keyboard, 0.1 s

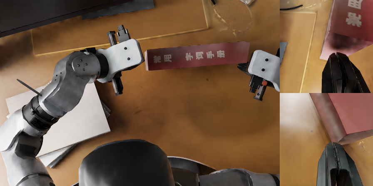R 222 871 196, -63 70 34, 33 -15 93, 0. L 3 844 206, 70 66 27, 29 8 -95, 0. Camera 965, 0 99 16, 100 0 0

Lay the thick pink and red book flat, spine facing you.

R> d1 f4 s10 i2 q1 L> d1 f3 s12 i2
